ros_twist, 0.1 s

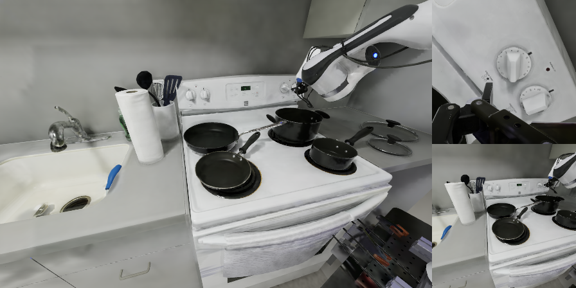R 726 -200 251, 89 -28 -37, 13 -62 78, 89. Camera 190 575 404, 75 -40 -53, -48 -88 -2

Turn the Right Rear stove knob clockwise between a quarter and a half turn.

twist: {linear: {x: 0.005, y: 0.000, z: -0.003}, angular: {x: 0.03, y: 0.02, z: -0.03}}
gripper: {position: 0.089}
